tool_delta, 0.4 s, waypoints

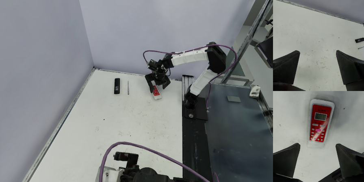R 148 762 736, -15 95 27, 91 2 41, 84. L -73 528 146, -85 36 38, 22 -41 88, 90. Camera 826, 1 73 68, 100 -1 0

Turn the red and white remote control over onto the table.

R515496522501514519501 L500500500
